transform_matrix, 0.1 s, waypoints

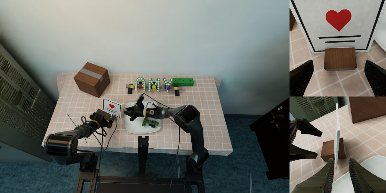R 294 101 91, 26 88 -40, 89 -38 -27, 25. L 260 233 65, 69 -23 -69, -39 -92 -8, 85. Camera -190 -1 1019, 54 -1 -84, 1 -100 2
right matrix: 0.387 0.885 0.258 0.294 0.287 -0.382 0.879 0.101 0.877 -0.266 -0.401 0.091; gripper: 0.025
left matrix: 0.612 -0.392 0.687 0.260 -0.325 -0.917 -0.233 0.233 0.721 -0.081 -0.688 0.065; gripper: 0.085

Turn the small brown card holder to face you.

right matrix: 0.393 0.705 0.590 0.355 0.277 -0.703 0.655 -0.007 0.877 -0.094 -0.472 0.144; gripper: 0.026
left matrix: 0.649 -0.367 0.666 0.275 -0.258 -0.930 -0.262 0.228 0.716 -0.002 -0.698 0.037; gripper: 0.086
